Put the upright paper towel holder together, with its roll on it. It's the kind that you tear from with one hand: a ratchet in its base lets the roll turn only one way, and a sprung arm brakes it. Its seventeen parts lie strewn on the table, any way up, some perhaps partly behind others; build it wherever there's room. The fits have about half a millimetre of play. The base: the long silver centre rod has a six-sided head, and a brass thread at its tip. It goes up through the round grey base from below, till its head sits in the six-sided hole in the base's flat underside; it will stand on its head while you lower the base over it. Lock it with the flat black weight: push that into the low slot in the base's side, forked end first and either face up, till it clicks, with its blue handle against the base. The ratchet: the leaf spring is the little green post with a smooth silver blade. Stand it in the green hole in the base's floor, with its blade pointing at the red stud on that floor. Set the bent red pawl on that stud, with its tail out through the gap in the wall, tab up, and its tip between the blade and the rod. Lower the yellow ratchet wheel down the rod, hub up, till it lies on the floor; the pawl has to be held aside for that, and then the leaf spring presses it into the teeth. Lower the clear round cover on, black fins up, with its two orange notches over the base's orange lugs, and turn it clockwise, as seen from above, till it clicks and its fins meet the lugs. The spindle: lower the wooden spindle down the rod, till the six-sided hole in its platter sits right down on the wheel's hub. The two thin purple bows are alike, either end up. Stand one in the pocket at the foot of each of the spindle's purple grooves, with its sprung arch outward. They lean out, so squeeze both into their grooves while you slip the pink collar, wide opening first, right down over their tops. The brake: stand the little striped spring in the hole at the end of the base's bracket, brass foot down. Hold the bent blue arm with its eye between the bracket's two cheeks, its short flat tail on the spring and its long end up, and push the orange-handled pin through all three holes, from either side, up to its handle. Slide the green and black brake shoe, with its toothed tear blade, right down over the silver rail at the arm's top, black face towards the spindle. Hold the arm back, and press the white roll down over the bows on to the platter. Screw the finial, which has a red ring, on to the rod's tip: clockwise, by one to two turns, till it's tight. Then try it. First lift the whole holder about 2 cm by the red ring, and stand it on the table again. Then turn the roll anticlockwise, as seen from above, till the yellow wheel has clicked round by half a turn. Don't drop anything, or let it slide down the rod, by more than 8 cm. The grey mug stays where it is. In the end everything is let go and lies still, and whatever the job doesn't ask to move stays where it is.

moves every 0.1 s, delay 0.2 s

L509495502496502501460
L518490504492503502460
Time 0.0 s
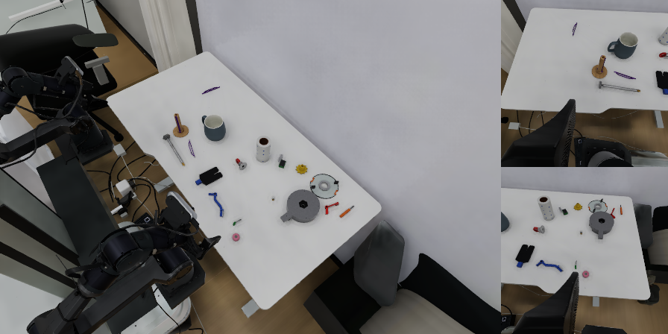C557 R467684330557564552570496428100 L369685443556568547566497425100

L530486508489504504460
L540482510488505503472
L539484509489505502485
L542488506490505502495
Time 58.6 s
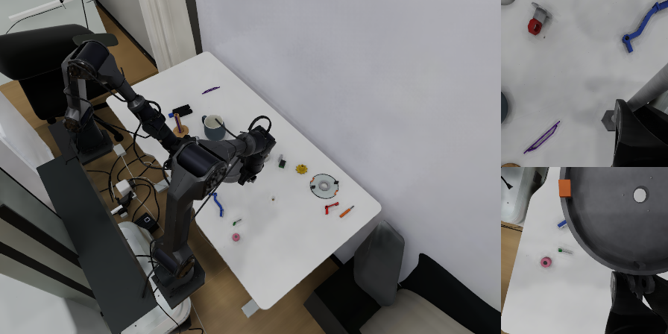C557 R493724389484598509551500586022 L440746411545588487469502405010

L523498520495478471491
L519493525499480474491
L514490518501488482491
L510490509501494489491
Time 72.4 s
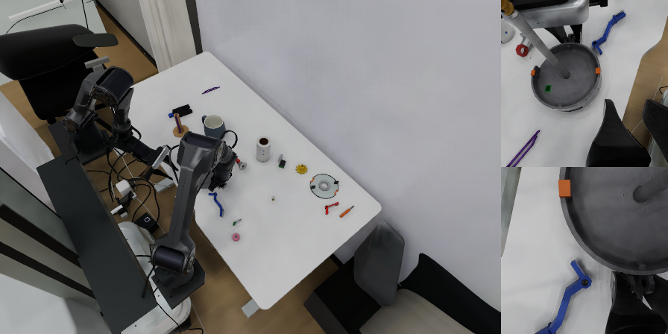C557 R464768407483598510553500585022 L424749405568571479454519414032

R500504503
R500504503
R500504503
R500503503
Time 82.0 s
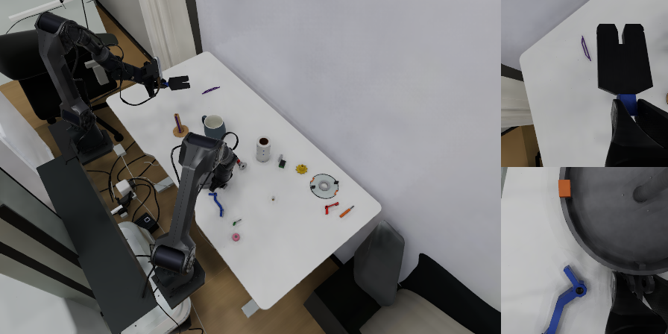C557 R464770408483598512552499585022 L408727496555574539512539409016

R499502498 L532498435511541500490
R500502498 L527499434510541499490
R500502498 L521508439504535498490
R499502499 L516518444498529498490
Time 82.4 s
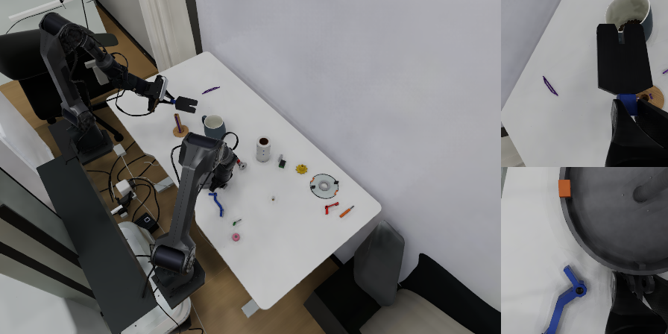C557 R464770408483598512552499585022 L417730476563575518469546417016

R499502498 L509535454489519500490
R500502498 L505545461483511502490
R500502498 L500550464479505502490
R499502498 L499550467478501502490
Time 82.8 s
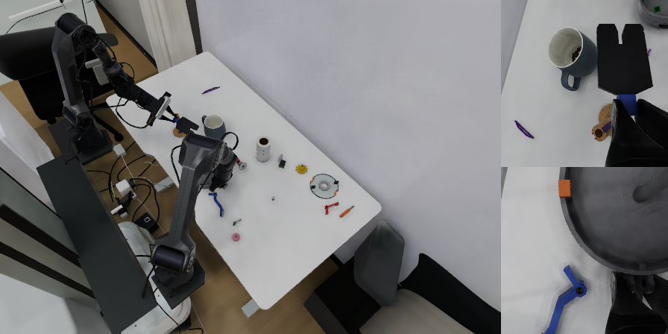C557 R464770408483598512552499585022 L418743460561579495448535422016

R499502498 L496547466479499501490
R500502498 L493545465479498502490
R500502498 L493535468482498501490
R499502498 L494527473485497500490
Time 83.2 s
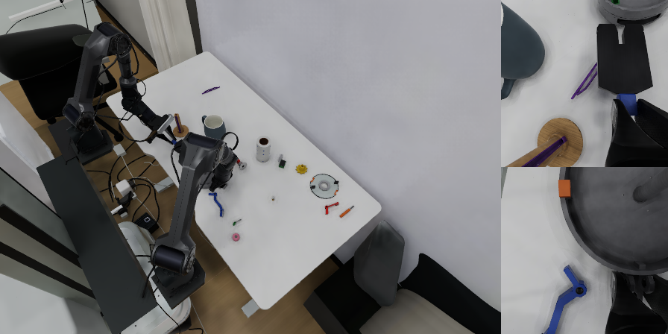C557 R464770408483598512552499585022 L413762447553581474446509416016

R499502498 L500512485491497497490
R500502499 L505501493495498496490
R500502498 L505497498498499496490
R499502499 L504498499
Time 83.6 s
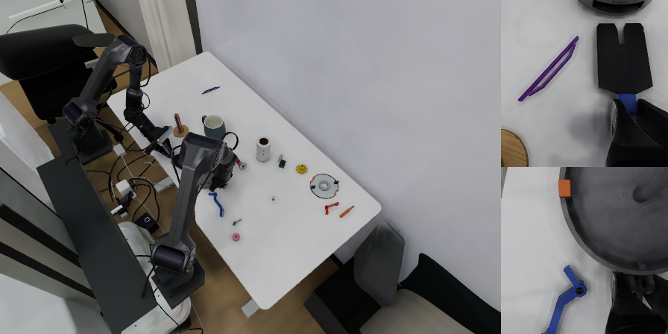C557 R464770408483598512552499585022 L411769441553578466448498414016

R499502498 L503497499
R499502498 L503497499
R500502498 L503498500
R500502498 L502498499
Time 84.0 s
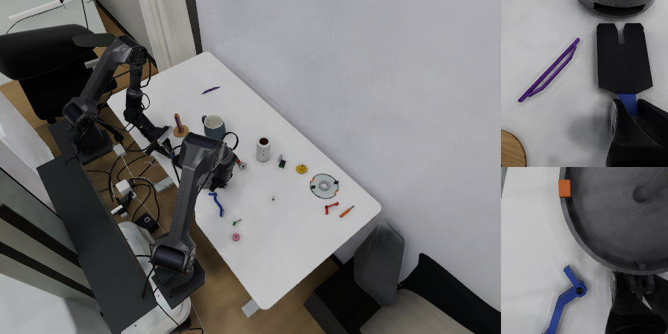C557 R464770408483598512552499585022 L412769441554577466449498414016

R499502498 L502498499
R499502498 L501498500
R499502499 L501498500
R500502498 L501498500
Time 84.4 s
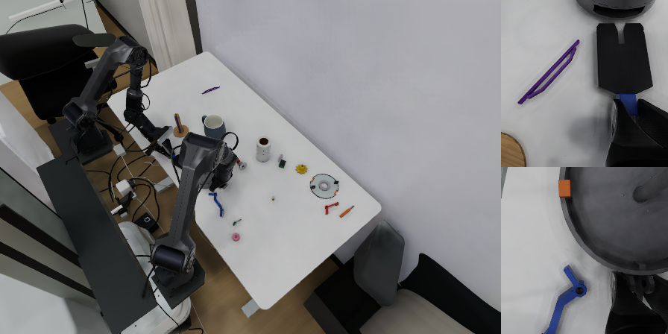C557 R464770408483598512552499585022 L412769440554577466449498414016

R500502498 L501498500
R500502498
R499502498
R499502498
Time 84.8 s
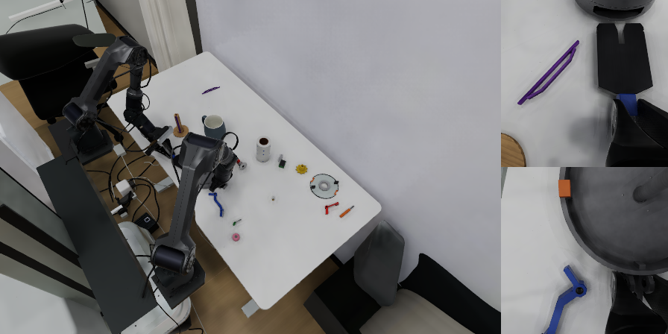C557 R464770408483598512552499585022 L412769440555576466449498414016

R500502498
R499501498499500500514
R497499499499499501509
R497499498499500501507
R498498499
R499497500
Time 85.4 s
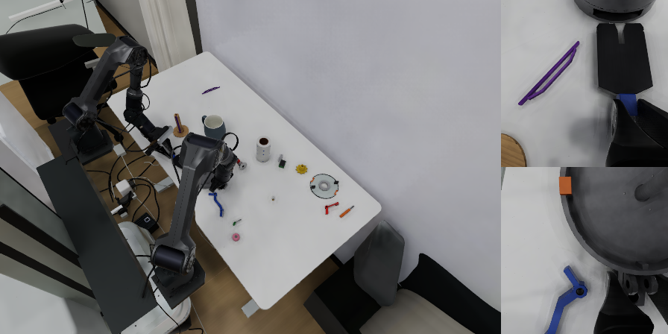C557 R464771408483598511552499585031 L412769440555576466449498414016

R499497500
R499497499
R499497499
R499497500
R499497500
R499498500
R499498499
R499498499
R499498499
hold
R499500498
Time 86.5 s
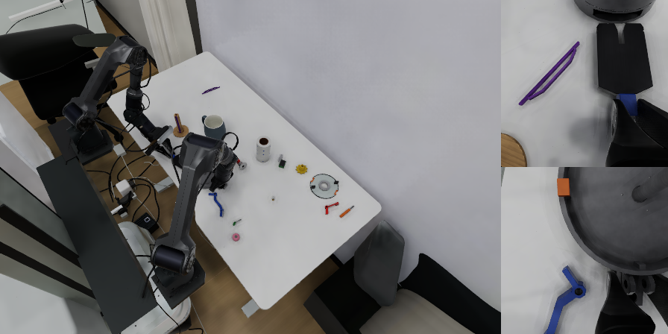C557 R465771408483598512552499585031 L412769440555576466449498414016

R499501498
hold
hold
R501501499499500500469 L501500499500501501490
R501500499498500501469 L503499498
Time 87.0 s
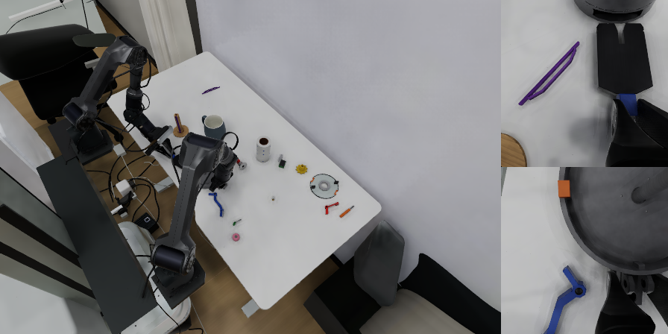C557 R464770408483598511552499585031 L412769440555576466449498414016

R501500500498500501479 L504499497501501502490
R500500501499499501478 L505500497501501503490
R501501501500499500478 L504501497501501504490
R501501502 L503502499501501504490
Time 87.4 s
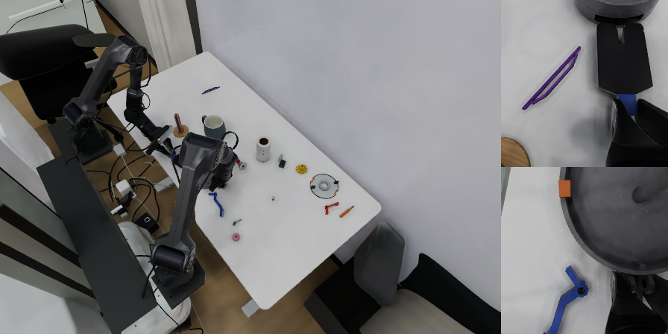C557 R464770408482598510553501585022 L414767440555576465447500415016

R501501502 L502502501501500503490
R501501502 L501503503
R501501501 L501503503
L501503503
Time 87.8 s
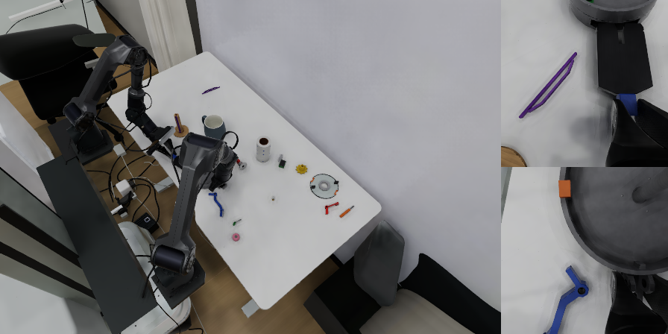C557 R464770408482598510553501585022 L414767439553577465446499416016

L501503503
L502503503
L502502503
L501501502
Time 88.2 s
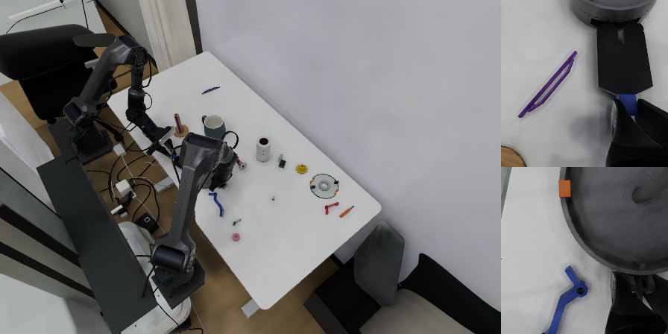C557 R464770408482598510552501585022 L414767439552578465446498416016

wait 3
L502500499
L503500498
L506500496
L507500496
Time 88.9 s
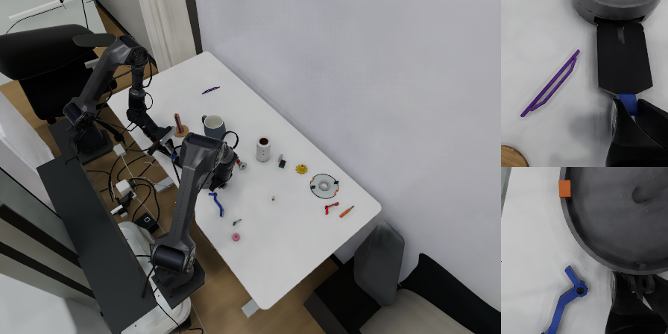C557 R464770408482598510552501585022 L415768439552578466447498416016

L506500497
L506500497
L507500496
L506500496
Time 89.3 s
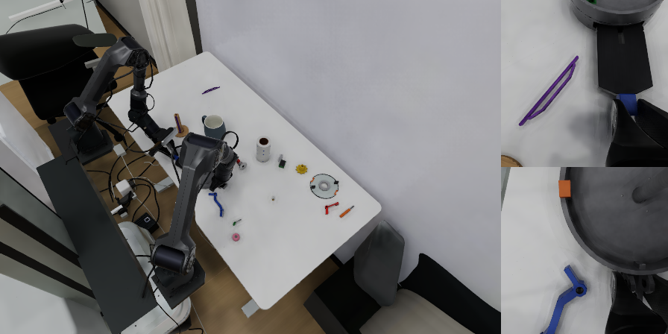C557 R464770408482598510551501586022 L416768438552578466446499416016

L505500497
L505501497
L504501498
L503501499
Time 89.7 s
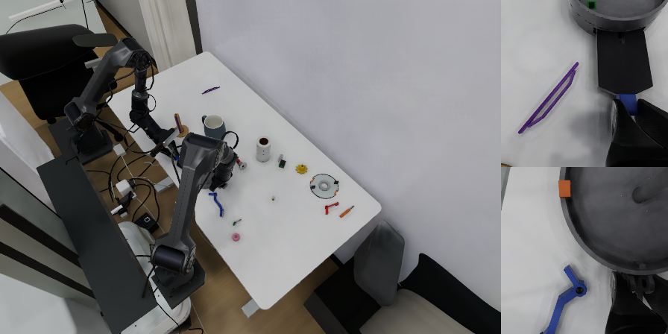C557 R464770408482598510551501586022 L418768437552578466446499416016

hold
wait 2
L503500498
L506500496
L511500493
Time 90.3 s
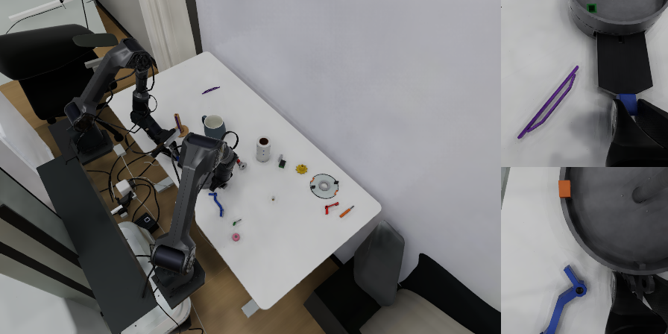C557 R464770408482598510551501586022 L419768437552578466446499416016

L514500491
L516500490
L517500489
L516500490500499500490
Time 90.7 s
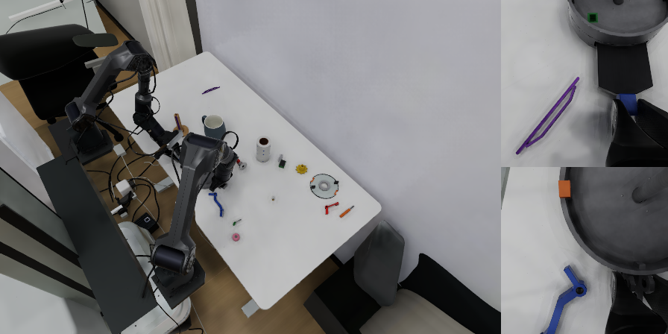C557 R464770408482598510552501586022 L423768434552578466447499415016

L515500491
R499500501 L514500492
R497500501 L513500493
R496500501 L512500493
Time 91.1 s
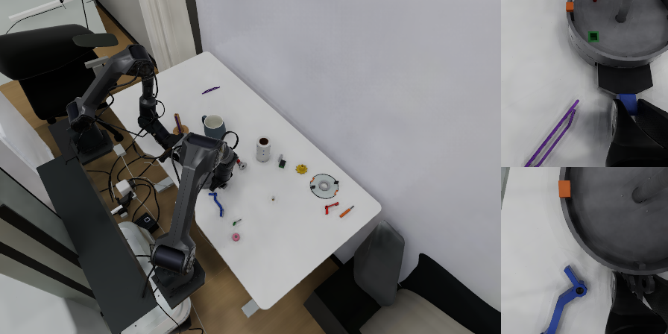C557 R464770408482598510552501585022 L428768431553578466447499415016

R496500502 L511500494
R497500502 L507500496
R497500502 L506500497
R496500503 L507500496
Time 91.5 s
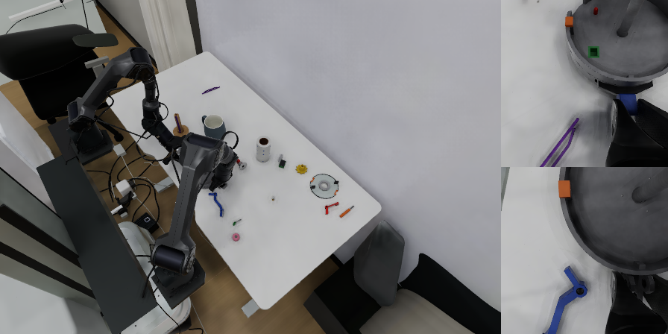C557 R464770408482598510553501585022 L432768429553578466447499415016

R495500503 L508500494
R495500503 L508500495
R494500503 L507500495
R494500504 L506500496
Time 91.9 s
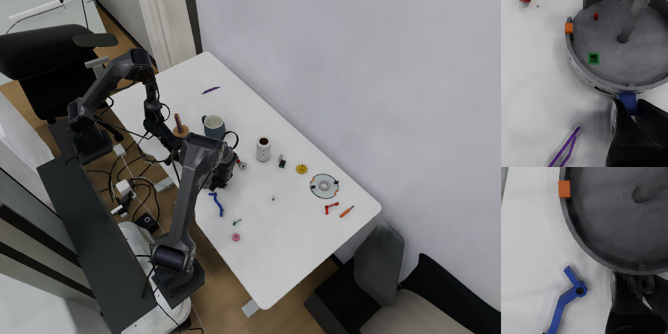C557 R464770408482598510553501585022 L433768428552578466447499415016

R494500504 L506500496
R493500504 L506499496
R493500504 L506499497
R493500504 L505499497
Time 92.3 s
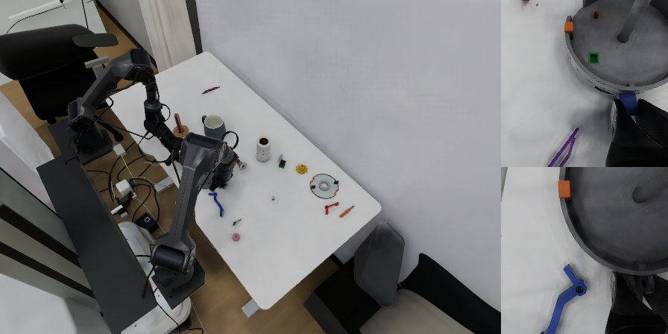C557 R465770408483598510553501585022 L434768428552579467448498415016

R493500504 L505499497
R493500504 L506499497
R494500504 L506499497
R496500502 L503500498
R498500500 L500500500500500500490
R498500500500500500490
R498500500500500500514 L500500500500500500514
R498500500500500500514 L500500500500500500514
R498500501500500500512 L501500500500500500512
hold
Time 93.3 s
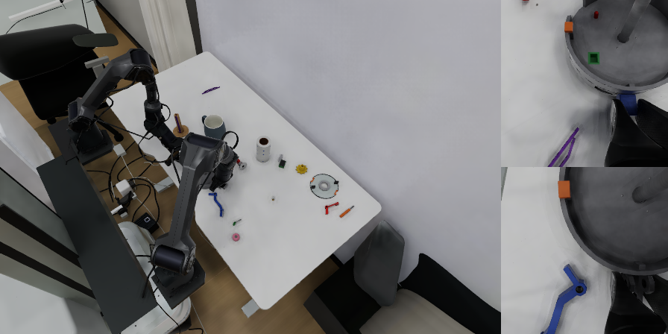C557 R464771408483598510553501585034 L434768427552579467448498415028

hold
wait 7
R501494499 L495496503
R502488498499500501500 L491492505
R506478496499501500500 L488484510501499501500
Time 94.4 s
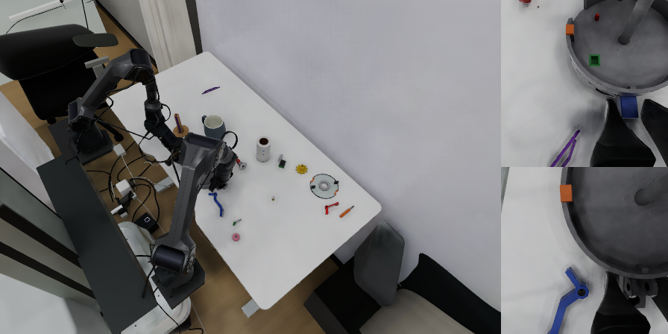C557 R464771408482598509553501585035 L434767428552578467448499415029

R508470492499502500500 L484479512501499503500
R522468485499506500500 L494473514503497504500
R534469479499510500500 L506470515505495505500
R541477476498512499500 L516471513507492505500
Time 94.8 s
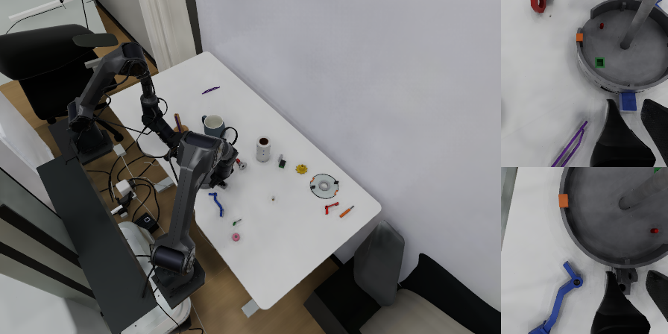C557 R466762409483598512554499584035 L434760432553579469449501414029

R541483475498513498500 L520473510507490505500
R539487475498513498500 L525474509507490504500
R527492480498510499500 L518482508504491503500
R527491479499510499500 L517480507503490502500
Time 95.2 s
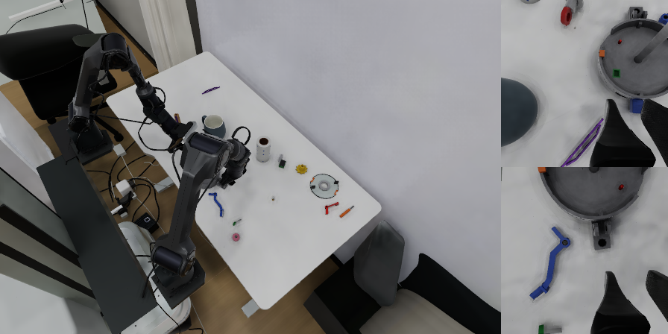C557 R480756403487598514565498576035 L440750435552583481456506410029

R529490476499511499500 L518475506504490501500
R534489472499513499500 L522469505504489500500
R526491478499510499500 L516477504503491500500
R525492477499510498500 L514477503502491499500
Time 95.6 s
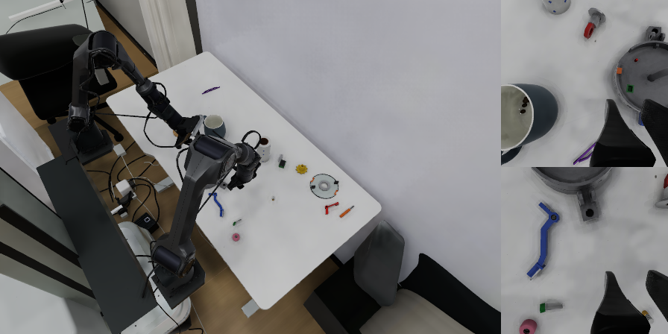C557 R490752397490598515574497567035 L447742437553584490466510406029

R526491473499511498500 L515474502502490499500
R530489469499513498500 L518468501502488498500
R524491475499510499500 L514475501501490498500
R523491474499510498500 L515483498500491499500
